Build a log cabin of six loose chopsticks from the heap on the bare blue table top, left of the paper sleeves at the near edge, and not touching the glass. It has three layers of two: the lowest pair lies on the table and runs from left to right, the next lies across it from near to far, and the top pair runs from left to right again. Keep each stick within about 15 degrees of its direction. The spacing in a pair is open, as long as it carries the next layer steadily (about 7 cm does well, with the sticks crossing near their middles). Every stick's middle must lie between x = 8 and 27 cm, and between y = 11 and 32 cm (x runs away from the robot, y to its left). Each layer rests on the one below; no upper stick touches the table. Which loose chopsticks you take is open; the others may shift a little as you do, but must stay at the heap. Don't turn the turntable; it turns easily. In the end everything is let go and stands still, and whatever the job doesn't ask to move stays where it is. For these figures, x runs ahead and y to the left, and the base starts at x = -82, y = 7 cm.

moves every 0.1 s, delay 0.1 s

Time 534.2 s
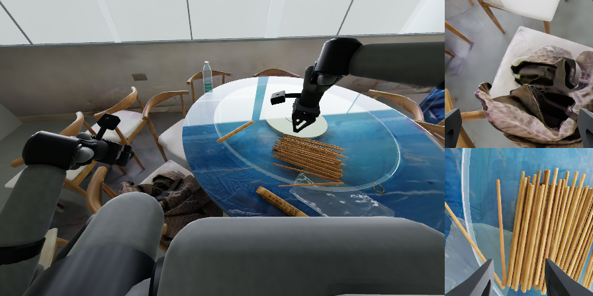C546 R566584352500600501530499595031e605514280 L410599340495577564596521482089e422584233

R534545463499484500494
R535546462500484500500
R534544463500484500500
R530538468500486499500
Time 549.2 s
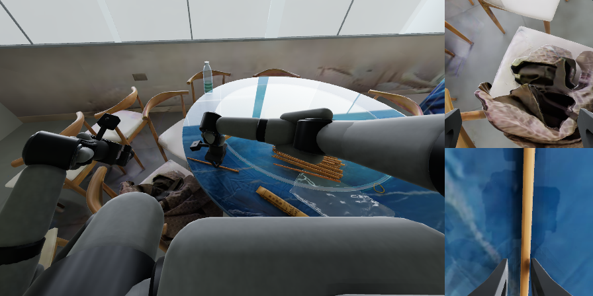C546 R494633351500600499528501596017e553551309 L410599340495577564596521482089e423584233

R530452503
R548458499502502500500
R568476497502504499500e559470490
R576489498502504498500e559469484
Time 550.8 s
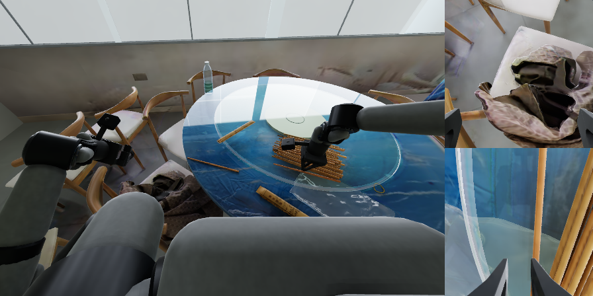C546 R580617336499600497532503595017e609517275 L410599340495577564596521482089e422584233

R518512504
R509514503
R503505506
R502498507
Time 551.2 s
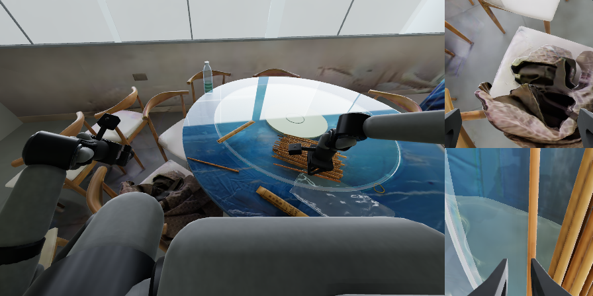C546 R586623334499600497533503594017e611519274 L410599340495577564596521482089e422584233

R501495508503499499500
R501495508503499499500
R501494508503499499500
R501496506
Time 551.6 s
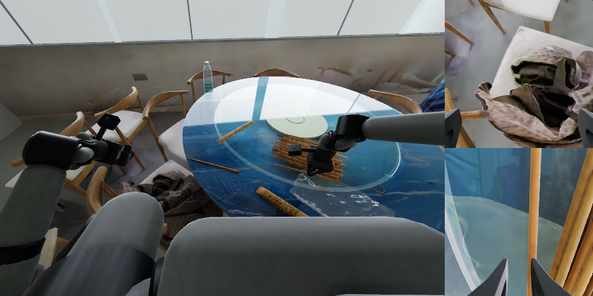C546 R586624335500600497533503594017e611519274 L410599340495577564596521482089e422584233

R500497504
R500497503
R501497502
R501498502
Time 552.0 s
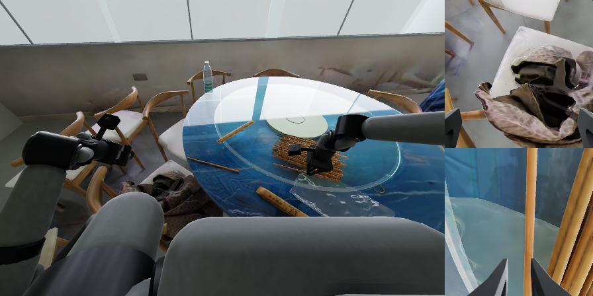C546 R586623335500600498532502595017e611519274 L410599340495577564596521482089e422584233

hold
hold
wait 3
R500501501
R501503502
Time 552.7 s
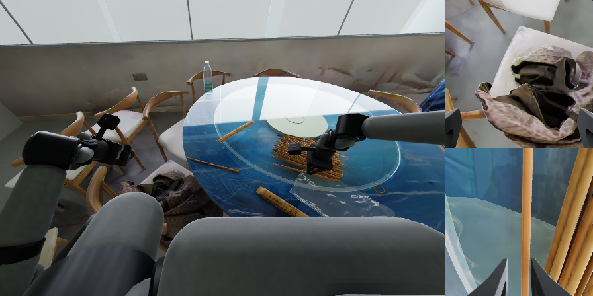C546 R586623336500600499532501595017e611519274 L410599340495577564596521482089e422584233

R501505502
R500508500
R499507499
R499505500
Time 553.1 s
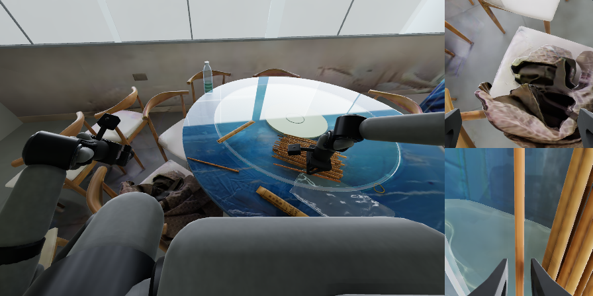C546 R587625337500600499533501595017e610521275 L410599340495577564596521482089e422584233

R500504500
R500503499
R499502498
R499502499
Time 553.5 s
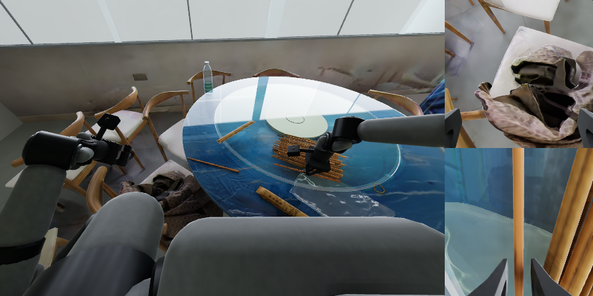C546 R587626337500600499533501595017e610522276 L410599340495577564596521482089e422584233

hold
hold
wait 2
R500500499500501501483
R500500499500501500482
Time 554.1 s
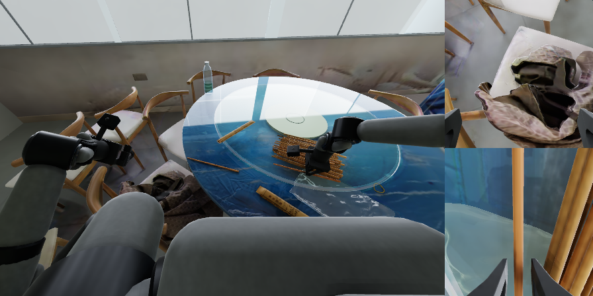C546 R587627337500600499533501594013e610522276 L410599340495577564596521482089e422584233

R500499498500500500493
R500499497
R500499497
R500499498
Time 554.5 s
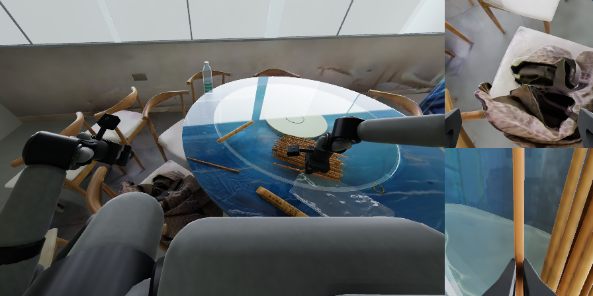C546 R587627337500600500533500594005e610522276 L410599340495577564596521482089e422584233

R500496497
R500494497
R500490499
R499487499
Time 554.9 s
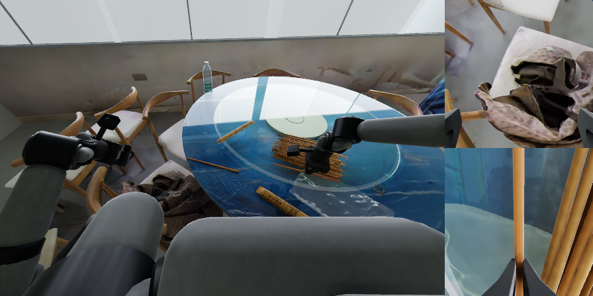C546 R586626337500600499533501594005e610521276 L410599340495577564596521482089e422584233

R500486499
R500488498
R500493497
R501497496
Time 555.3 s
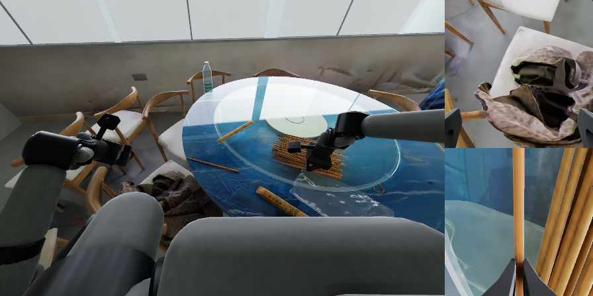C546 R586622338499600500532500595005e610519275 L410599340495577564596521482089e422584233

R500498496
R500498496
R500498496
R500498496
R500498498
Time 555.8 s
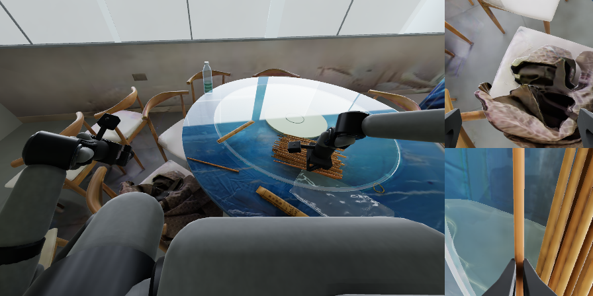C546 R586622338500600500532500595005e610519274 L410599340495577564596521482089e422584233

R501498499
hold
R498489499
R497479500
R482476503
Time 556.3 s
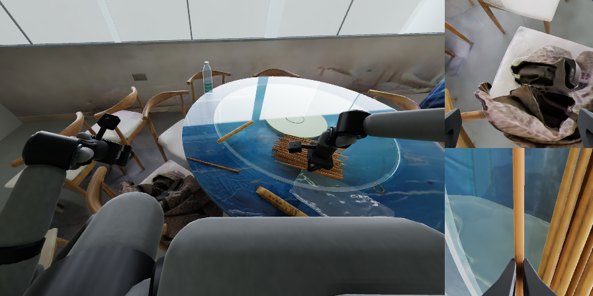C546 R586620337500600499532501595005e610518274 L410599340495577564596521482089e422584233

R468479503
R448489503
R436495506
R430500505501497501496
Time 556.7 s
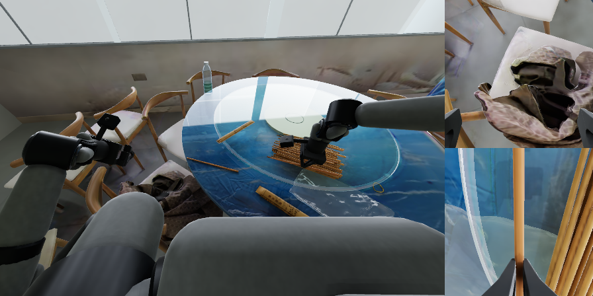C546 R574613337501600499534501594005e608517277 L410599340495577564596521482089e422584233

R430504501500497501496
R430505500
R429503502e472535538
R429504501
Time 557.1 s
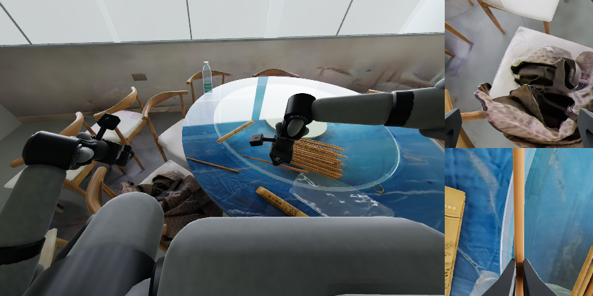C546 R547614338501600500532500595005e599526291 L410599340495577564596521482089e423584233

R432506501499498501496
R432506500
R430503501
R428503500e444522522
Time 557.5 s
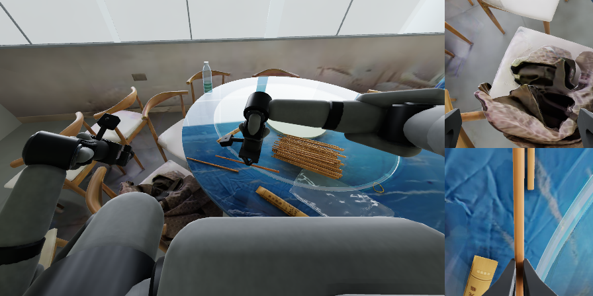C546 R522615339501600500531499595005e583540303 L410599340495577564596521482089e423584233

R429505498499498502496e440512517
R437510501
R443516502
R462528501e460502502
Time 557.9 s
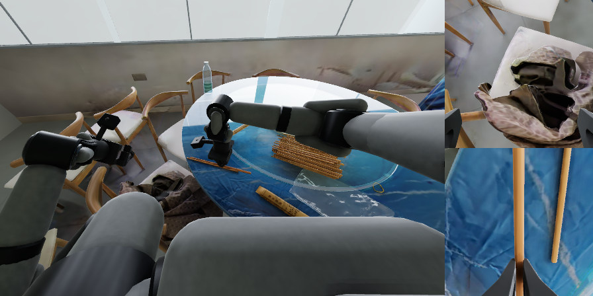C546 R497618338500600499530501595005e562547309 L410599340495577564596521482089e423584233

R475534500e471498499
R489530500
R494525502
R496520501
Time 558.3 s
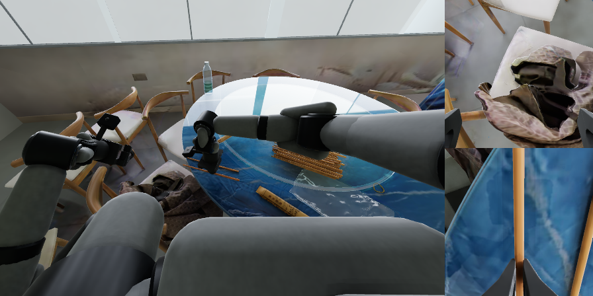C546 R490631339500600499530500595005e552549309 L410599340495577564596521482089e423584233

R497517498e491498499
R496507501e493494500
R497499502
R498499501
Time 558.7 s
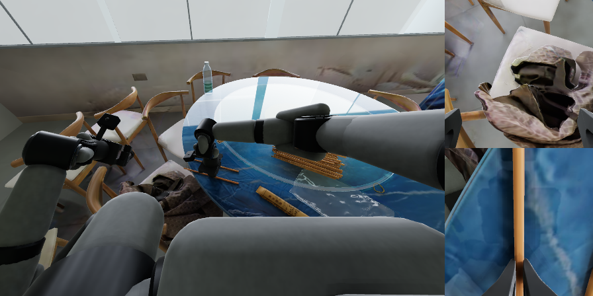C546 R489636338501600499530500596005e549549309 L410599340495577564596521482089e423584233

R498499501
R498499501
R498499501
R498499501
hold
R499499500500500500514
R499499500500500500514
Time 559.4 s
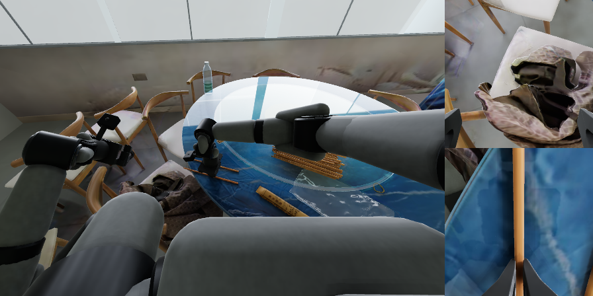C546 R489636339500600500530500596006e549549309 L410599340495577564596521482089e423584233

R500499500500500500511
hold
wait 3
R500488500
R500477500
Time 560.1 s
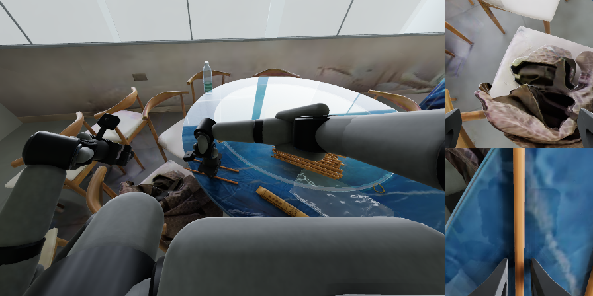C546 R489636338500600499530501595017e550549309 L410599340495577564596521482089e423584233

R503461500
R510453503501501499500
R532457504501503499500e529463501
R551465504501504499500e543457496
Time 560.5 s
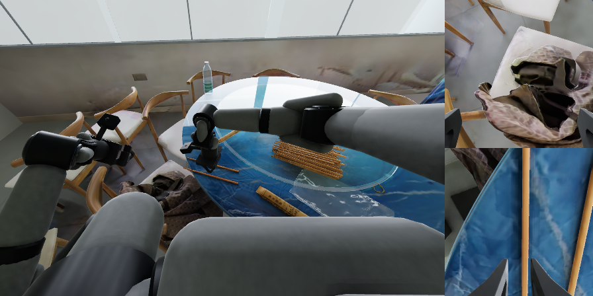C546 R489622337498600498530503595017e555543309 L410599340495577564596521482089e423584233

R570480509502505497500
R575490509502505498500
R574498503500504499500
R574498504501505499500e548473476
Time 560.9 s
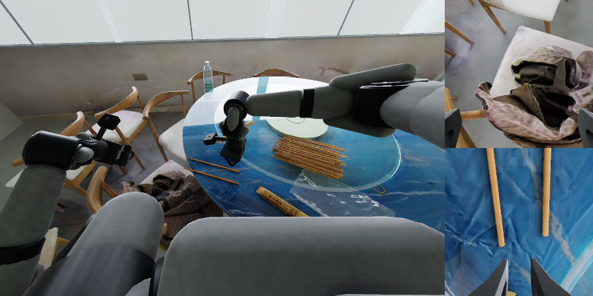C546 R513615339499600499535502594017e573531306 L410599340495577564596521482089e423584233

R573495505502505499500e543472473
R572494505501504499500
R572495504501504499500
R572495503501505499500
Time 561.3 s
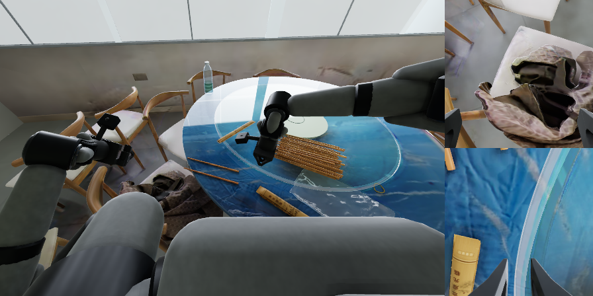C546 R541616340499600499540501592017e590522296 L410599340495577564596521482089e423584233

R567494502501504499500
R564494503501504499500
R556498502
R551501502e517497480
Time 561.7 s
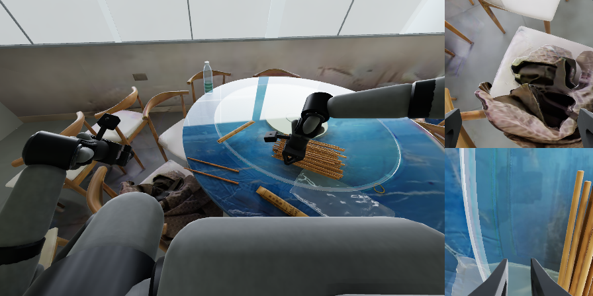C546 R566615341499600499544501590017e600516285 L410599340495577564596521482089e422584233

R540508501e513503487
R530515499
R515518498
R506517498
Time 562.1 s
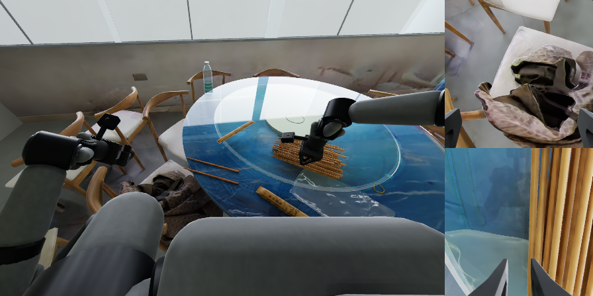C546 R580619343499600501545500589017e605516281 L410599340495577564596521482089e422584233

R502509500
R501502501
R500499502
R500498502
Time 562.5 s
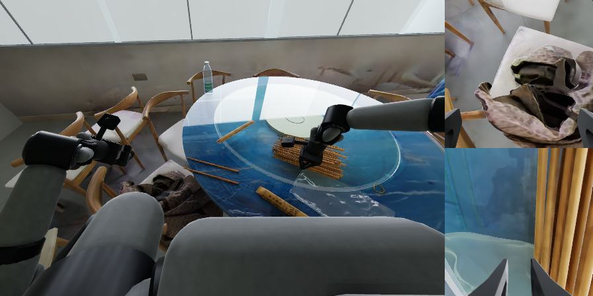C546 R581623342499600499546501589017e605519281 L410599340495577564596521482089e422584233

R501498502
R501498502
R500498501
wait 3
R501502501
R502504503
R502506503
R502508501
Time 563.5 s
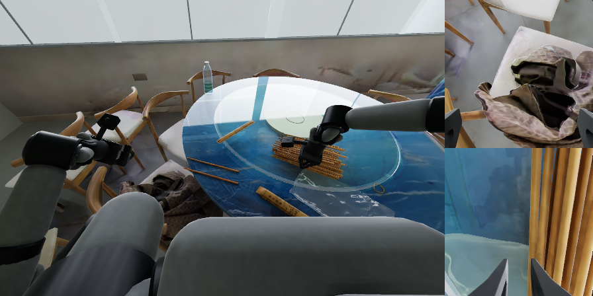C546 R582623343500600500545500589017e605519282 L410599340495577564596521482089e422584233

R500506501
R500503501
R500503500
R500504499
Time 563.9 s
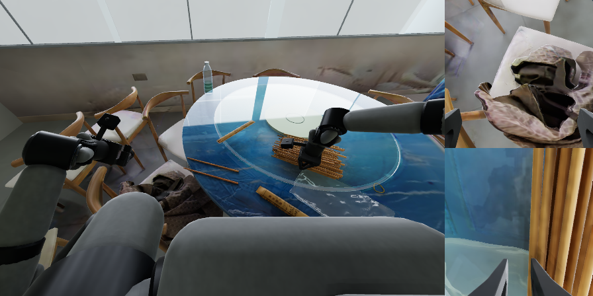C546 R582625343500600500545500589017e604520283 L410599340495577564596521482089e422584233

R499503496
R498503495
R497502493
R496502490
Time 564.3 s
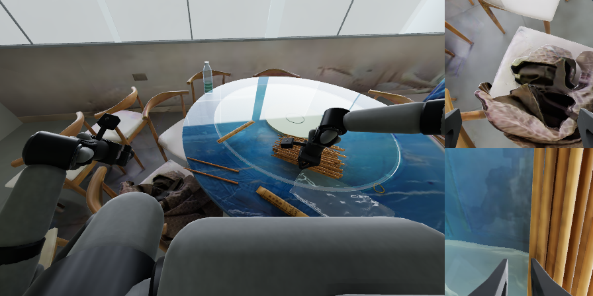C546 R582625344501600502545498589017e605521283 L410599340495577564596521482089e422584233

R496502489
R497502489
R500499491
R500496493
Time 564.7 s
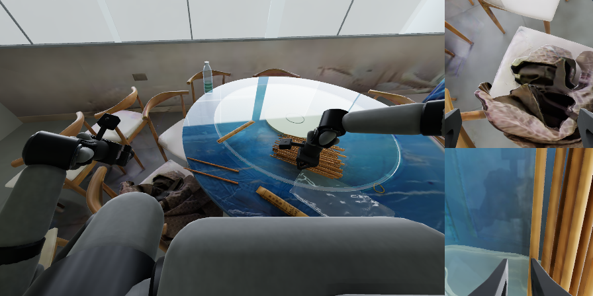C546 R580625343500600503544497590017e605521283 L410599340495577564596521482089e422584233

R502495497
R503496499
R504497501
R504498502
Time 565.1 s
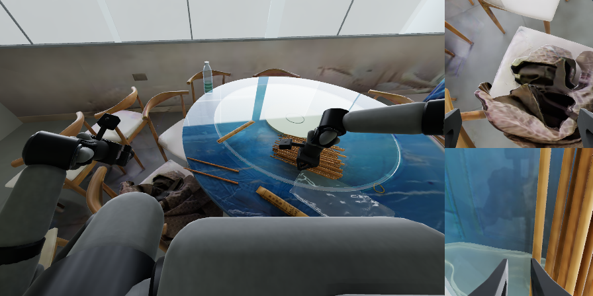C546 R580625342500600501544499590017e605520282 L410599340495577564596521482089e422584233

R503498501
R503498500
R502499499
R502498499
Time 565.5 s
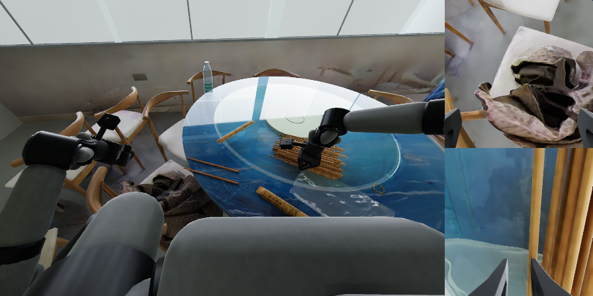C546 R581625342500600500545500589017e605520282 L410599340495577564596521482089e422584233

R502498499
R502498500
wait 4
R500499501
R501500502
R502500503500501500500
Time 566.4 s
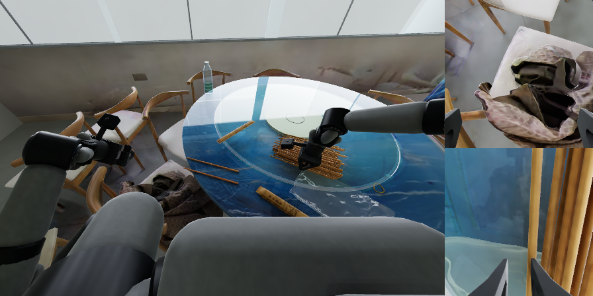C546 R582625342500600500545500589017e605520282 L410599340495577564596521482089e422584233

R500501502
R498502501
R497504500
R498505500
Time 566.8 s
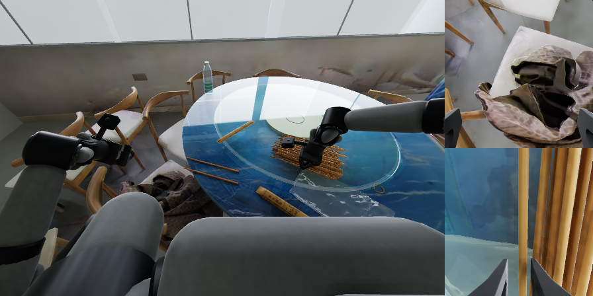C546 R583625343501600500546500589017e605520283 L410599340495577564596521482089e422584233

R497504500
R498504500
R498504501
R498503501
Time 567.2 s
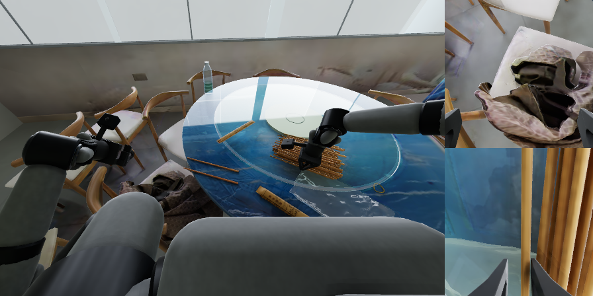C546 R583626343500600499546501589017e604521283 L410599340495577564596521482089e422584233

R498501501
R498500502
R498500501
R498500501
R498500501
R498500501
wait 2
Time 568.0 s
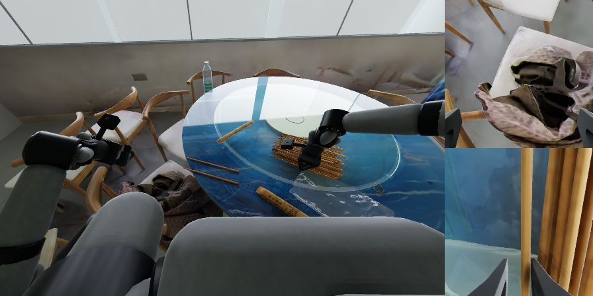C546 R583627343500600499546500589017e604521283 L410599340495577564596521482089e422584233

hold
hold
R499500500500500500483
R499500500500500500483
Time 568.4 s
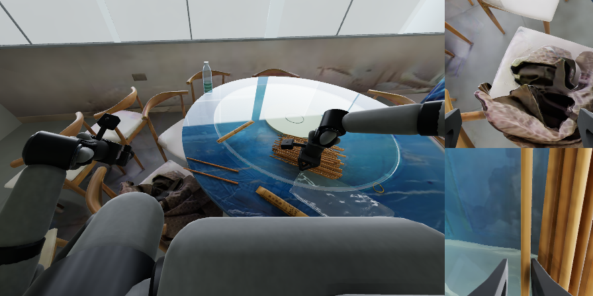C546 R582627343500600499546501589012e604521283 L410599340495577564596521482089e422584233

R500500501501500500494
R502498500
R500498498
R500498499
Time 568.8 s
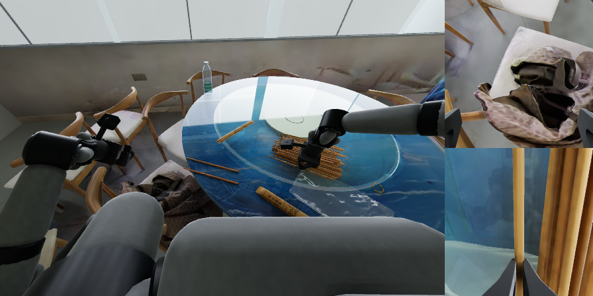C546 R582627343500600500546500589005e604522283 L410599340495577564596521482089e422584233

R499496499
R499493498
R499490498
R500487498
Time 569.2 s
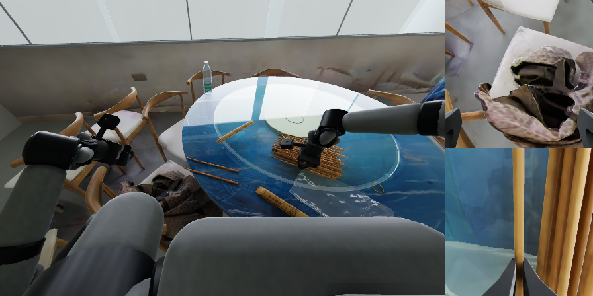C546 R582626343500600500546500589005e604521283 L410599340495577564596521482089e422584233

R500487497
R500489497
R501493496
R501496496
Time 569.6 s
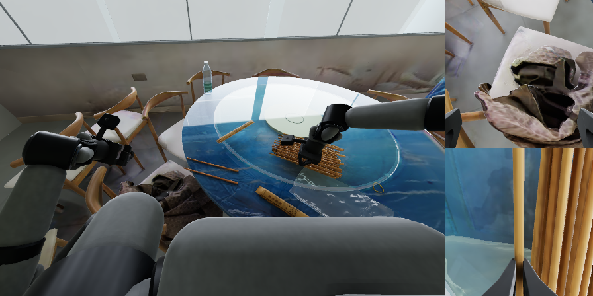C546 R581622344499600502545499589005e604519282 L410599340495577564596521482089e422584233

R501497495
R501498495
R500498496
R500498496
R501498497
R501498498
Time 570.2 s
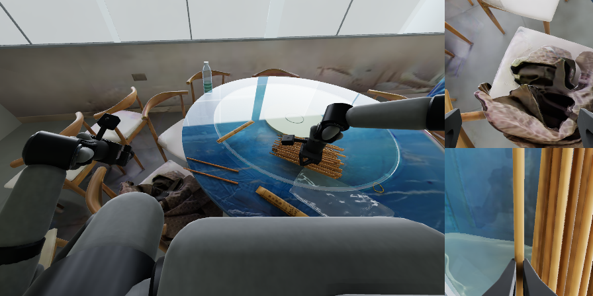C546 R582622344500600501546499589005e605519282 L410599340495577564596521482089e422584233

R500499498
hold
hold
hold
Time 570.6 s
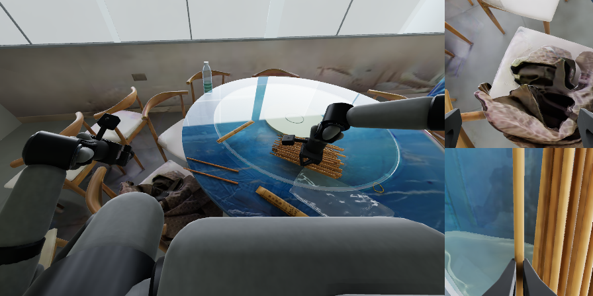C546 R582622344500600501546500589005e605518281 L410599340495577564596521482089e422584233

R498489500
R497479500
R482475502500492500496
R468479503501485500496
R454489503501478500496
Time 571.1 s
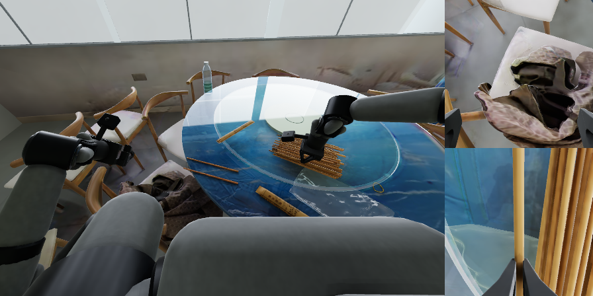C546 R578615343500600499541501591005e604515281 L410599340495577564596521482089e422584233

R444495505501473500496
R441499504500472500496
R441500504500472500496
R442500504501472500496
